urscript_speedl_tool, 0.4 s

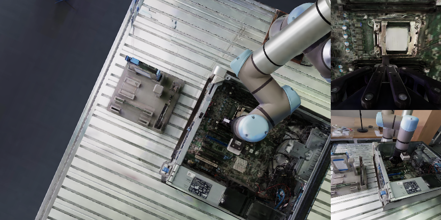R 249 1449 1, 0 100 0, 91 0 -42, 0. Camera 1494, 0 100 4, 100 0 0

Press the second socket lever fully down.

speedl(in_tool([0.000, -0.001, 0.003, 0.00, 0.00, 0.00]), a=5)
rq_move(255)
